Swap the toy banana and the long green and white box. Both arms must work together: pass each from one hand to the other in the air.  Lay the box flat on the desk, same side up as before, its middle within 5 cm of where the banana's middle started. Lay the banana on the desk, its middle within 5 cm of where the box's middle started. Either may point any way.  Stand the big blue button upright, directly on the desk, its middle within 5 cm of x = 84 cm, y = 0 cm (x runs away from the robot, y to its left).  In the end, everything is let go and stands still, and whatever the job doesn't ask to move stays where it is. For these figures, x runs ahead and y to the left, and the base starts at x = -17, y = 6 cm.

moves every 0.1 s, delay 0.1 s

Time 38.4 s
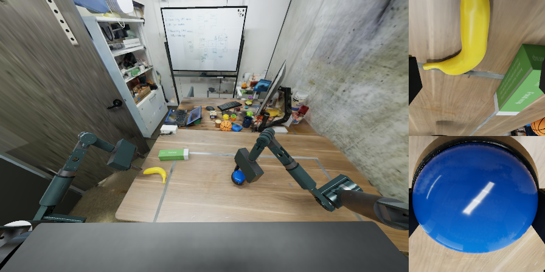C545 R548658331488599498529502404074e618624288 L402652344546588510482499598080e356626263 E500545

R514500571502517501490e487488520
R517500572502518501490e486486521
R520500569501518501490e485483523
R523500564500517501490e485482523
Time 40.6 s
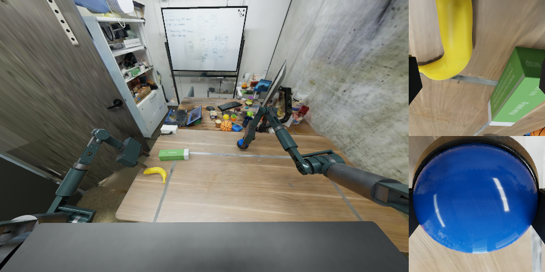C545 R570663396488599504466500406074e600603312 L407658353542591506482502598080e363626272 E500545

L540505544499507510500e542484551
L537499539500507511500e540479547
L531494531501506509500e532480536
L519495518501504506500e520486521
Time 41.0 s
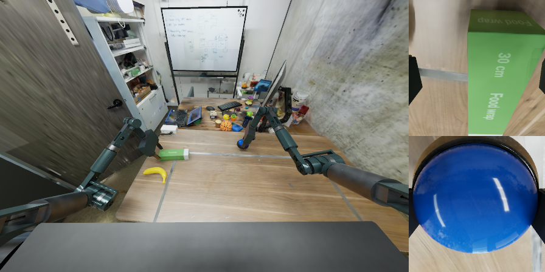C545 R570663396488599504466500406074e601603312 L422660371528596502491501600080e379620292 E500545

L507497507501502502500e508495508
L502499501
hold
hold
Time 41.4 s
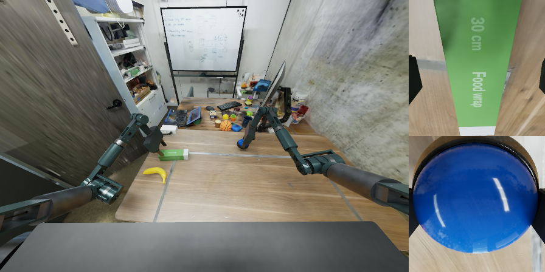C545 R570663396488599504466500406074e600603311 L425658375525597502494499600080e383617297 E500545

hold
R500506500 L501505500
R500512500 L502510500
R499513499501499501490 L502512499
R499513499 L502512499
R500513499 L501511499499500501500
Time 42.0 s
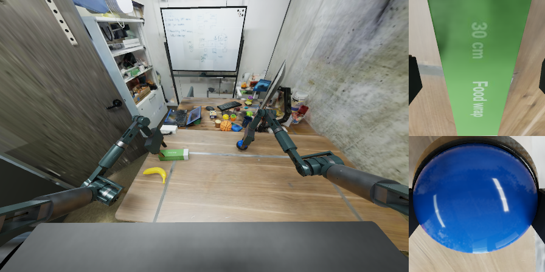C545 R570667397487599505466501406074e600604311 L426662375524597502493499600080e384618296 E500545

R500508500 L502511499
R500504500 L504512500
R500503500 L504514499
R500504500 L503514499
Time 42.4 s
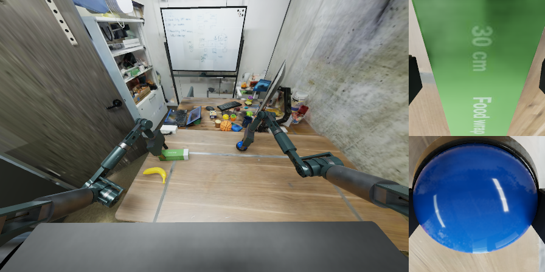C545 R570670397487599506466501406074e600605310 L427667374524597502493500600080e385619295 E500545

R500504500 L503513500
R500502500 L502508500
R499502500 L501505499
R499504500 L501504500
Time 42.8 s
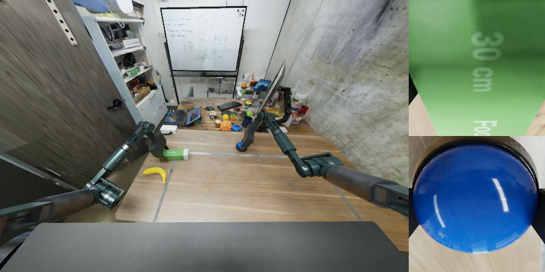C545 R570671397487599506466501406074e600605310 L428672374524597502493500600080e385620294 E500545

R500504500 L501504500
R500504500 L501504500
R500502500500500500514 L501502500500500500460
R500501500500500500507 L500500500500500500460
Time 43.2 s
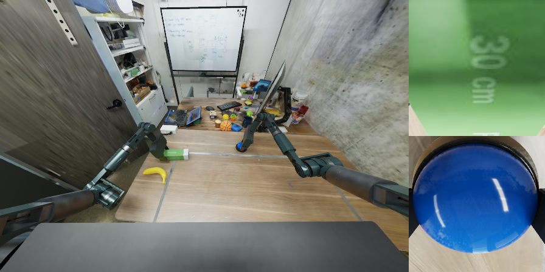C545 R570673397487599506466501406075e600605310 L428673374524597501493500600069e386620294 E500545

L500500500500500500460
L500500500500500500460
L500500500500500500460
L500500500500500500460
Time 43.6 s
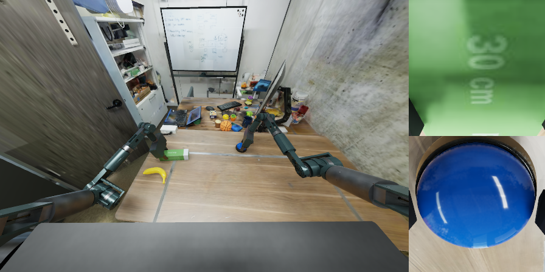C545 R570673397487599506466501406081e600605310 L428673374524597501494500600052e386620294 E500545

hold
R501492499 L500493500
R502485499 L500485500
R502472500 L500478500
R502461500 L500472501
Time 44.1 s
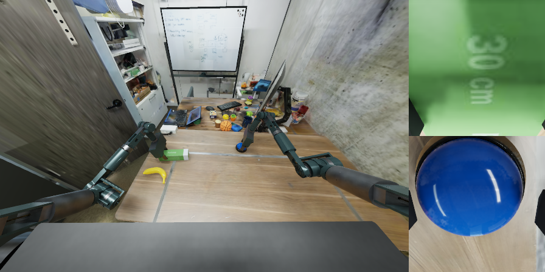C545 R569667395487599504467500405081e600604310 L428669373523597500494501600052e386619295 E500545

R502457501 L500471501
R502457501 L500471501
R502457501 L501471501
R502456501 L500471501
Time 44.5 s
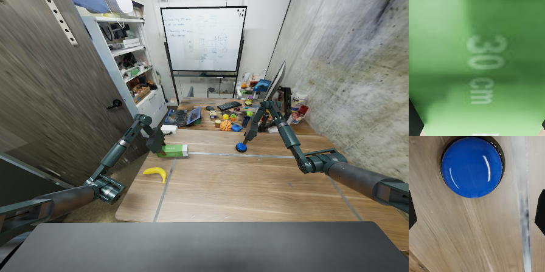C545 R570648395487599505467500405081e602600313 L428657373523597500494501600052e385617298 E500545

R502475502 L500483502
R500494502 L501496502
hold
hold
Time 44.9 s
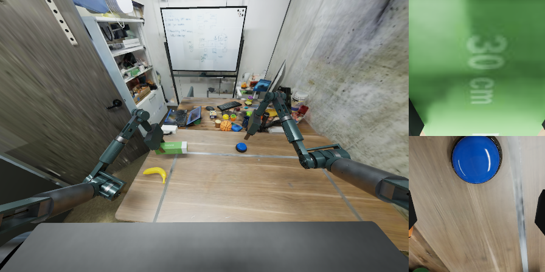C545 R570641396486599506467501406081e602597315 L428652374523597500494501600053e387615300 E500545

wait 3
L511501497500501500490e503501500
L539503490500504500490e511500503
L570506480500508500490e521500505
L587507470500510500490e528499506
L588506462500511500490e529499505
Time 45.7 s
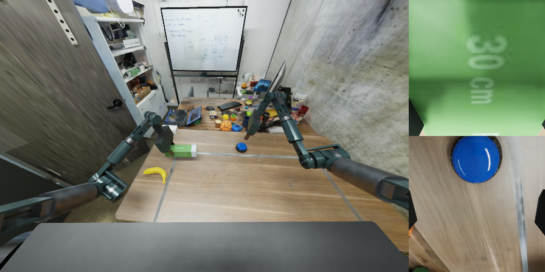C545 R570641396486599506467501406081e602597315 L450654368523597499501501600053e392615301 E500545

L573504462501509500490e525498504
L545502474501506499490e516499502
L516501490e507500501
L502501498
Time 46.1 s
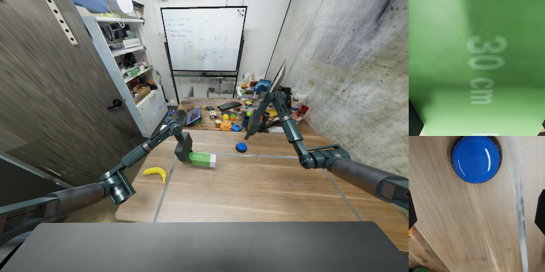C545 R570641396486599506467501406081e602597315 L476656356524597497512500599053e401614303 E500545

L500500500
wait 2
R491500497e498501500
R466499490501498500500e492505498
R436499478502495501500e485510495
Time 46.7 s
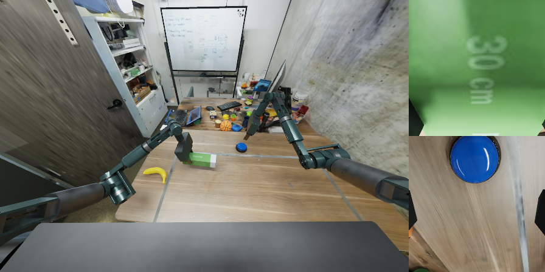C545 R567641395487599506467501406081e601598314 L476656355524597497512500599053e401614302 E500545

R413499461503493502500e480514492
R403500445502491503500e478516489
R404500432500490504500e477515489
R416499427500490505500e480513489
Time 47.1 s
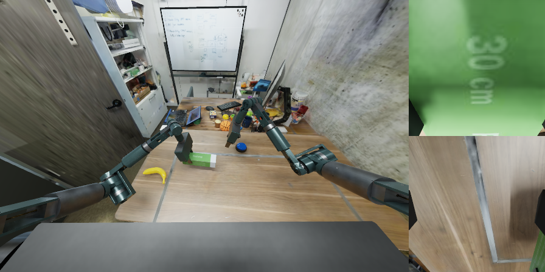C545 R525641371481598507478502403081e593604310 L476656355524597497512500599053e401614302 E500545

R436499436499491504500e485510491
R464499458499494502500e490505495
R487499484e496502498
R498501498
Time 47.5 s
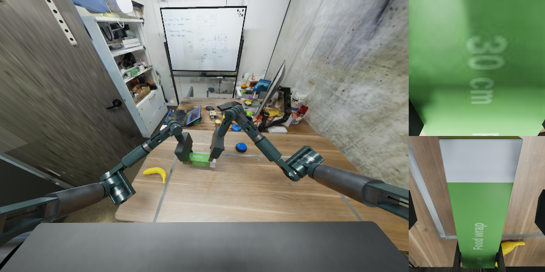C545 R506640352476597504487500401081e588607308 L476656355524597497512500599053e401614303 E500545

hold
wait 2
L503488501500501501490
L506477502
L507475502
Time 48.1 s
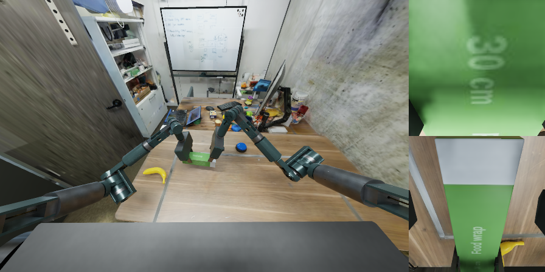C545 R506640352476597503487500401081e587607307 L477651356523597497513500599053e402612304 E500545

L506479501
L506480500e500486510
L506479500e498485511
L503485501
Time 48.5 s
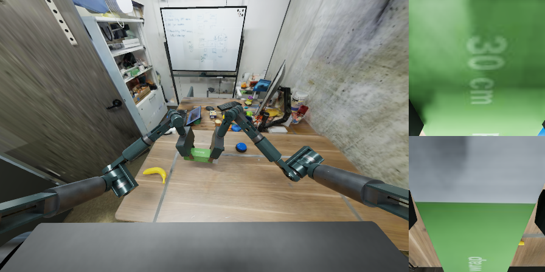C545 R506640352476597503487500401081e587607307 L480642356524597497513500599053e404607308 E500545

L502491500
L501496499
hold
hold
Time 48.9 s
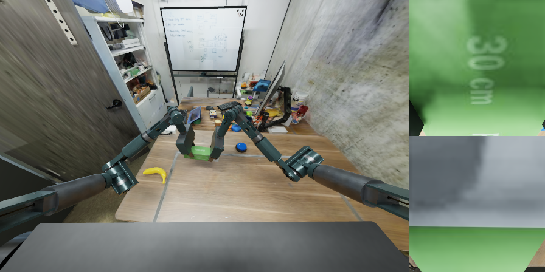C545 R506640352476597503487500401081e587607307 L480640356523597497513500599053e404605309 E500545

hold
R500500500500500500460
R500500500500500500460
R500499500500500500460
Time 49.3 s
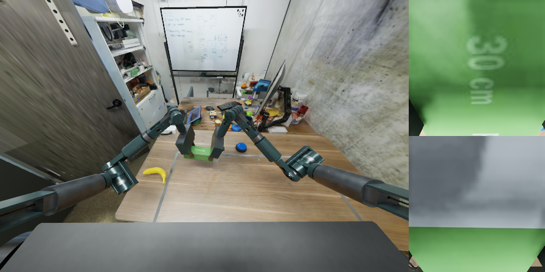C545 R506640352476597504487500401055e587607307 L480640356523597497513500599053e404605309 E500545

R500500500500500500460
R500500500500500500460
R500500500500500500460
hold
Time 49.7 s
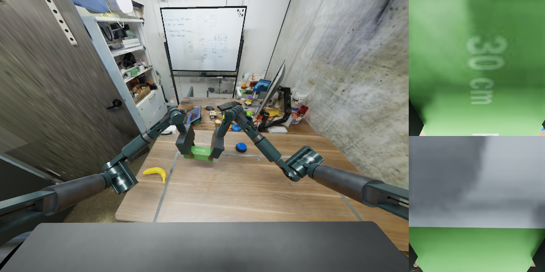C545 R506640352476597504487500401052e587607307 L480640356523597497513500599053e404605309 E500545

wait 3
L500500500500501500528
L500500501500501500528
L500500501500501500517
hold
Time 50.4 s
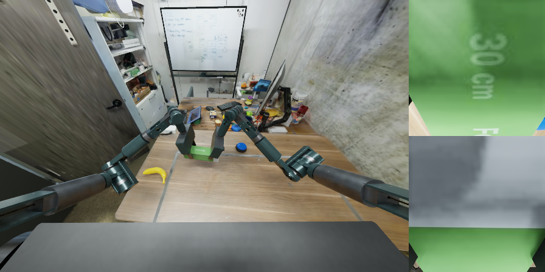C545 R506640352476597504487501401052e587607307 L480639356523597497514500599080e404605309 E500545

hold
hold
L498491500
L495481500
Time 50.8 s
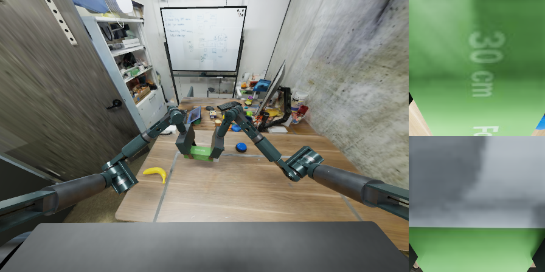C545 R506640352476597504487501401052e587607307 L480638356523597496514500599080e404604310 E500545

L493473502
L493468502
L493466502
L492466502
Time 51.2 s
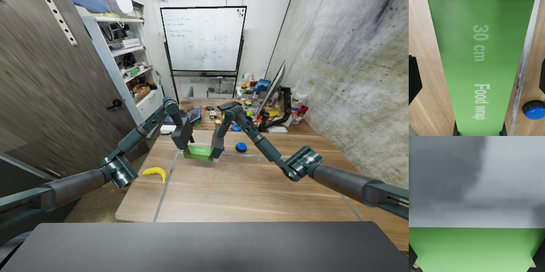C545 R506640352476597504487501401052e587607307 L477627356523597496514500599080e404600312 E500545

L496481502e495487507
L500495501e495494503
hold
hold
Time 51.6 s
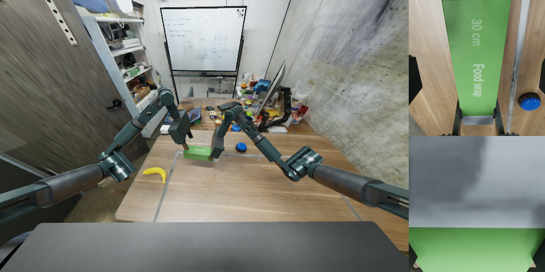C545 R506640352476597504487501401052e588607307 L476619357524597497514499599080e403595315 E500545

hold
R501500500e500500500
R504500502e501502499
R508500504499499501490e502504498
R512501505499498502490e504506496
R516503507499497502490e505509494
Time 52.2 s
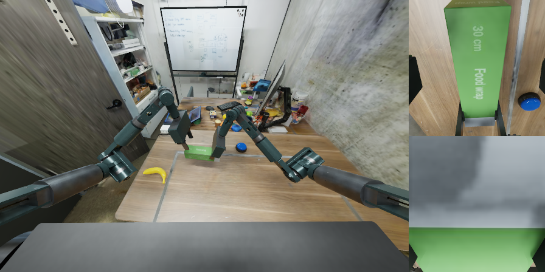C545 R509640353475597503488500401052e588608307 L476619357524597497514499599080e403595315 E500545

R521504508498496502490e506510493
R525505508498497503490e508512492
R530507509499497503490e509514490
R536509509499496503490e510514489
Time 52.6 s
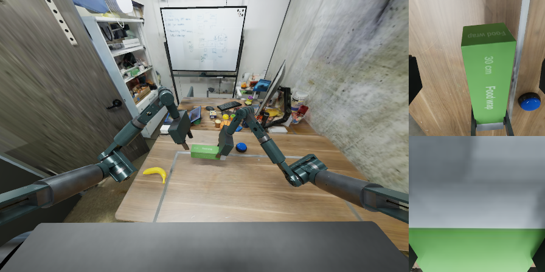C545 R518642357472596499494497400052e591613304 L476619357524597497514499599080e403595315 E500545

R541510509499496504490e511515488
R546512508499496503490e512515487
R551515505499496503490e513515486
R556517503500496503490e514516484
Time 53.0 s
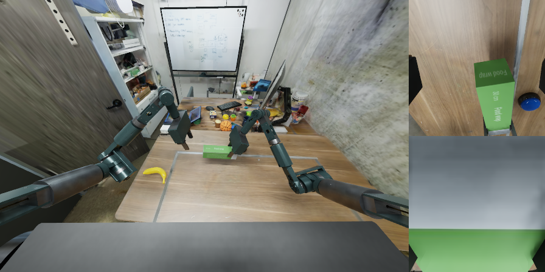C545 R537647361467594495502496400052e596619298 L476619357524597497514499599080e403595315 E500545

R561519500500496503490e515516483
R564520495500496502490e516515482
R568520491500496502490e517515481
R571520486500496502490e518514480
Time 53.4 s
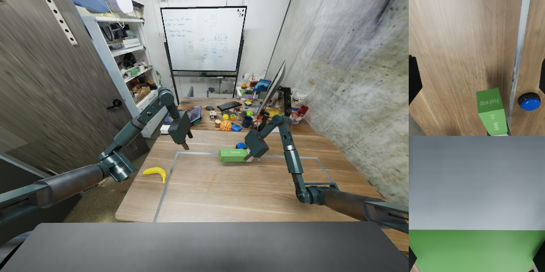C545 R564655360464593493511497401052e603626291 L476619357524597497514499599080e403595315 E500545

R572520481501497500490e519514478
R573519476501497500490e519513477
R574518471501496500490e519511477
R573515467501496499490e520510477
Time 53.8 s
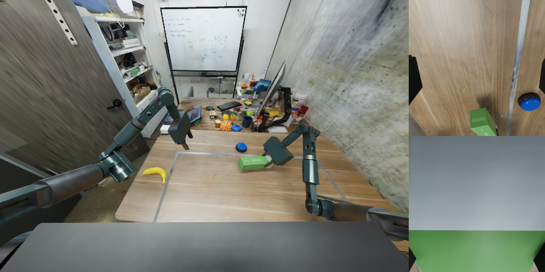C545 R600664350464593492519499402053e612632280 L476619357524597497514499599080e403595315 E500545

R571512463501496499490e520509477
R568509459501496498490e519507476
R565506457501497498490e519506476
R561502456501496498490e519504477
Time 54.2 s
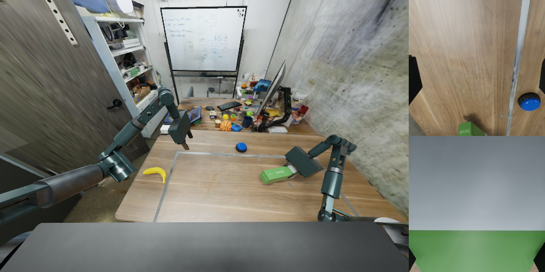C545 R626667335466594491526500403053e619635272 L476619357524597497514499599080e403595315 E500545

R557499455501496497490e519503477
R552497455501496497490e518502477
R548494456501496497490e517501479
R543492458501496497490e516500481
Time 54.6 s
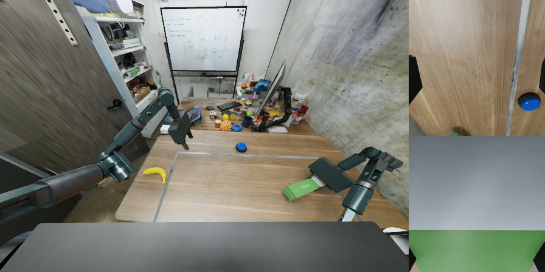C545 R653666314471595490534501406052e628636262 L476619357524597497514500599080e403595315 E500545

R537491461501497497490e514499482
R532490464501497497490e513499483
R528490467500497497490e512498485
R523490472500497497490e511498488
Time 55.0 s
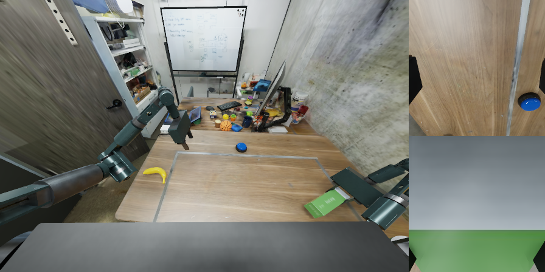C545 R667662298475596490539500408052e634636255 L476619357524597497514500599080e403595315 E500545

R519491477500497498490e509498490
R515492482e507498492
R510494487501499499490e505499494
R505497493e502500496
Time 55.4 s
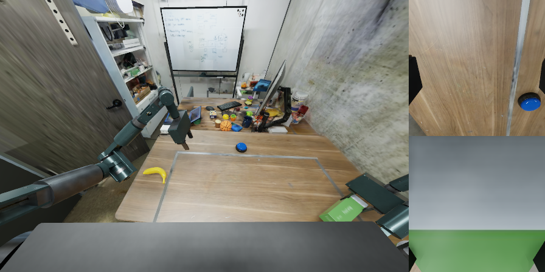C545 R674659291477597490542500409052e637635252 L476619357524597497514500599080e403595315 E500545

R502499497e501500499
hold
hold
hold
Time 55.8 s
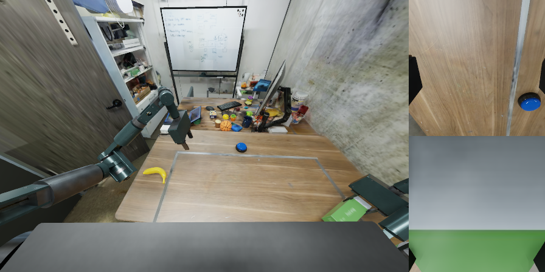C545 R674659290478597490542501409053e637635251 L476619357524597497514500599080e403595315 E500545

hold
R500506500
R499512500
R499514500
R499514500499500500490e500501489
R499513500e502501487
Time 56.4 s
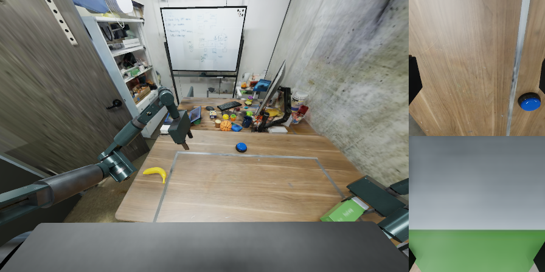C545 R674664290478597490543501410053e636636249 L476619357524597497514500599080e403595315 E500545

R500514498
R500514499
R499509500
R499506500
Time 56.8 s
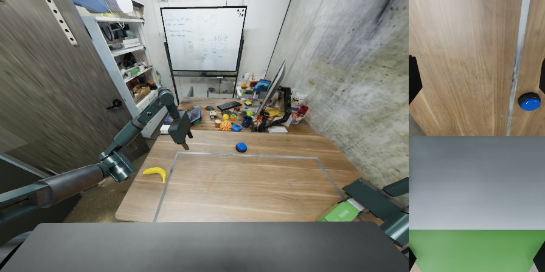C545 R675668290479597490543500410053e636636246 L476619357524597497514500599080e403595315 E500545

R500508500e504499488
R500507500e506498486
R500505498
R500504499
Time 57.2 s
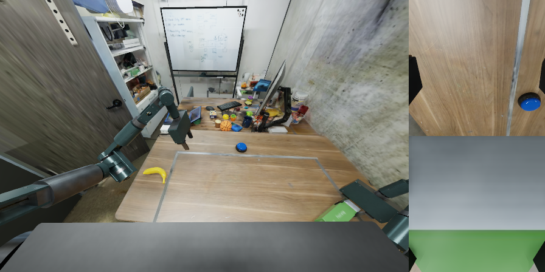C545 R674672290478597490543500410052e636636243 L476619357524597497514500599080e403595315 E500545

R500504499
R500502500500499500528
R500500500500499500528e504498494
R500500500500500499517e504498494
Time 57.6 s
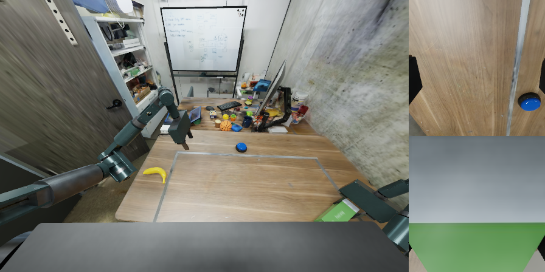C545 R674673290478597490543500410071e636636242 L476619357524597497514500599080e403595315 E500545

hold
hold
hold
R502493501
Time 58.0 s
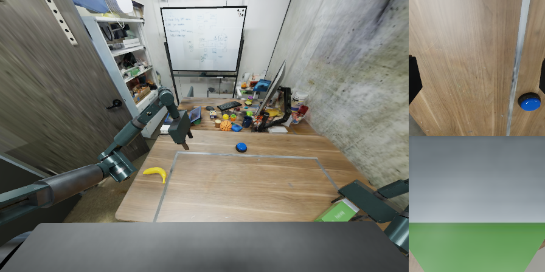C545 R674673290479597489543499410080e637636241 L476619357524597497514500599080e403595315 E500545

R503485502
R504471502
R504459502
R505456502e525485506
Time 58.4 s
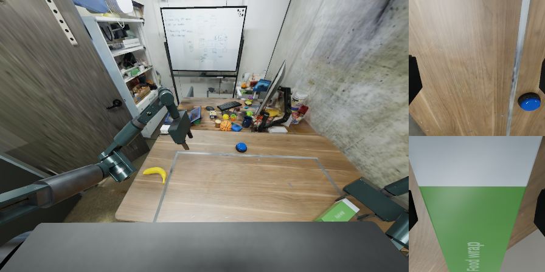C545 R675664290478597488544499410080e641634243 L476619357524597497514500599080e403595315 E500545

R505456502e526483507
R505455502
R504455503
R503475502
